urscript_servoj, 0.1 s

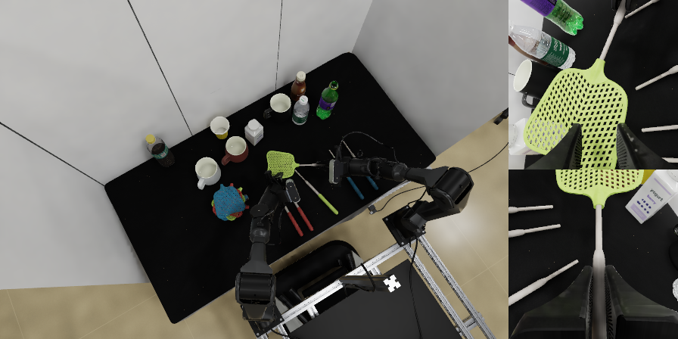R joints 17 90 -29 -53 -28 3, 319 -130 129, 60 57 -56, 80 -44 40, 8. L joints -33 95 -50 77 -16 -10, 338 23 156, 48 -64 -60, -78 1 -63, 25. Camera 85 254 1362, 26 -13 -96, -49 -87 -1
servoj([0.2979, 1.5635, -0.5132, -0.9280, -0.4925, 0.0515]) # right
rq_move(234) # right
servoj([-0.5818, 1.6622, -0.8767, 1.3481, -0.2810, -0.1808]) # left
rq_move(191) # left

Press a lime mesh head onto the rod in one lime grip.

servoj([0.3551, 1.5733, -0.3994, -0.4653, -0.5709, -0.0593]) # right
rq_move(255) # right
servoj([-0.5436, 1.5581, -0.7829, 1.0773, -0.1477, -0.1711]) # left
rq_move(190) # left
